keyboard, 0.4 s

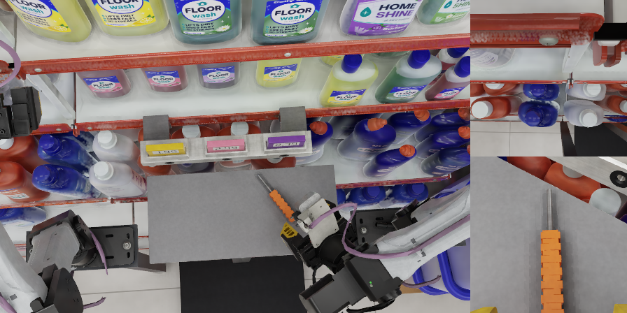R 118 1038 116, -47 65 60, 79 0 61, 51. L -354 795 255, -5 87 48, 100 2 7, 94. Camera 1116, 0 98 22, 100 0 0

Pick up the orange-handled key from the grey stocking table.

R> a8 f10 w7 x1 L> d21 f20 s6 k2 l3
